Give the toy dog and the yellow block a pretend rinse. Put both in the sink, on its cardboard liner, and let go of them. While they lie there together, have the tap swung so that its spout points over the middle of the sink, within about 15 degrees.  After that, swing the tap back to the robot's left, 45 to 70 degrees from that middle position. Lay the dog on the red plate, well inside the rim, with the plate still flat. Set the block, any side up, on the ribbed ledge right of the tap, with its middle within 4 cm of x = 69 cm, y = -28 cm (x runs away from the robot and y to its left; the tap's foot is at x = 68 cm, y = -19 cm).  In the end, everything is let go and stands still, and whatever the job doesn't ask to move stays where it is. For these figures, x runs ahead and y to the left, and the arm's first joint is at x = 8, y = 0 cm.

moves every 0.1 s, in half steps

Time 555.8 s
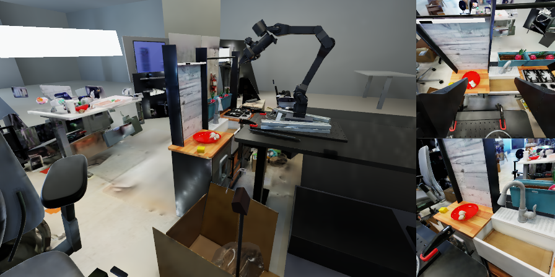C522 R542502559434566535545498589087

R488530493498492494500
R475558488500484488500
R462598479498474482496
R455616475497468478500
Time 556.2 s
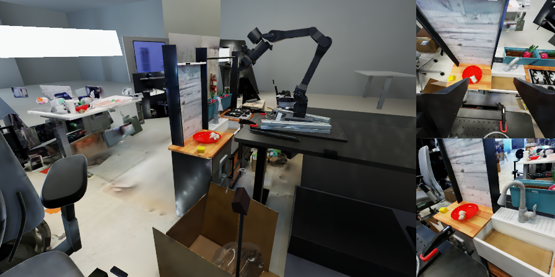C522 R537516556437573526534496594082

R450626475498466475500
R449626474498464475500
R451628472496464476494
R451628472496464476494
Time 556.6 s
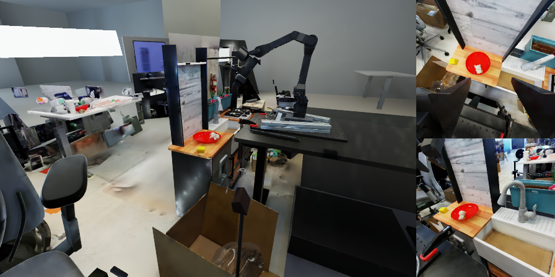C522 R527543549446584509509495599076

R451628472498466475500
R450626475498466475500
R450626475498464475494
R450626475496464476495
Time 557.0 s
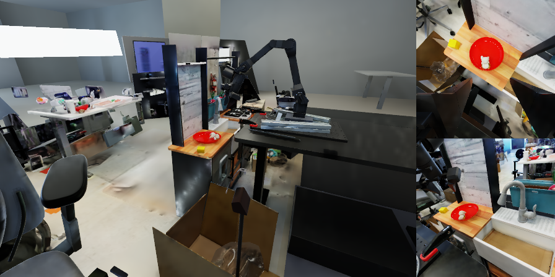C522 R518569543461592496483498599070

R451624480497476485500
R450624482499486491500
R458600487501494497500
R466576491
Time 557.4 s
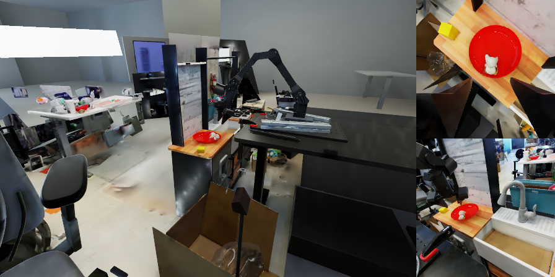C522 R510592539468594491473500596071

R481538496
R493512500
hold
R497498502
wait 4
R488524500500496500494
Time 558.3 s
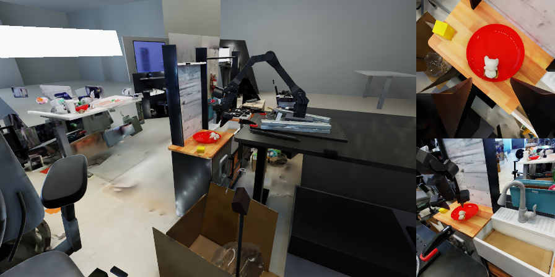C522 R508596539467594491473500596068

R479546501500492500494
R475560502500492500496
R475560498500492500500
R478554495
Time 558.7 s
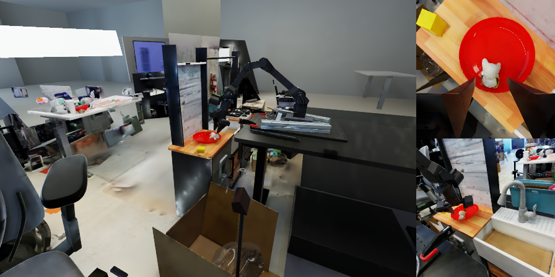C522 R504607538468594490469500595060

R482546495
R487538494
R489530498
R494516499500500500460
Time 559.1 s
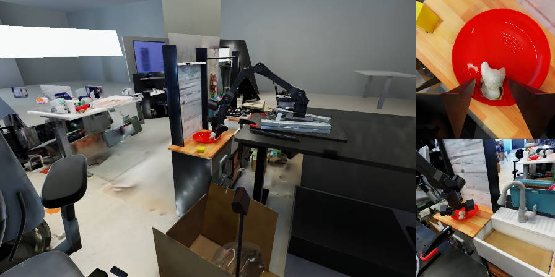C522 R501614537468594489468500595052

R498504501500500500460
R498498501500500500467
R500500500500500500486
R500502500500500500488
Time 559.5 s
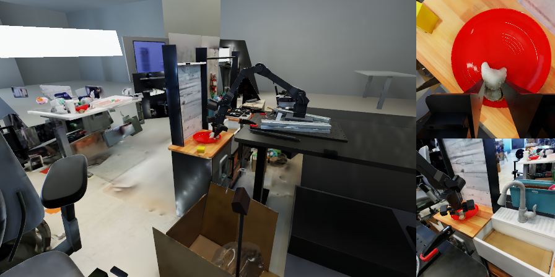C522 R501614537468594489468500595024

R503502501500502500489
R502500499500500500489
R500474500
R500450500
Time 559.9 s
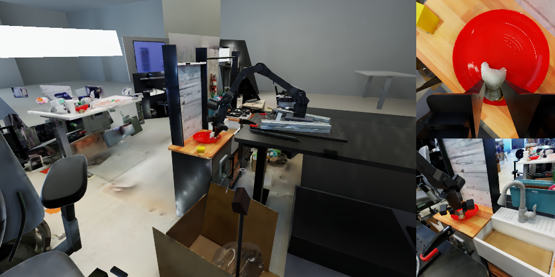C522 R501612537468594489468500595023

R500442500
R500446500
R500468500
R500488500
